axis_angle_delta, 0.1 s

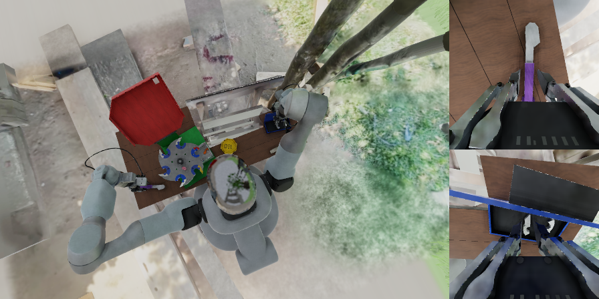R 285 -427 450, -10 0 -99, 7 -100 -1, 23. L 213 439 456, -25 -20 -95, -92 35 17, 34. Camera 51 23 1626, 17 -7 -98, -37 -93 0

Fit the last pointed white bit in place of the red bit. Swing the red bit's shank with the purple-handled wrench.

right position: 0.1 0.0 -0.3; rotation: -0.41 -0.91 0.11 0.1; gripper: 2.2
left position: -0.3 -0.2 -0.6; rotation: -0.36 0.93 -0.09 0.2; gripper: 3.4
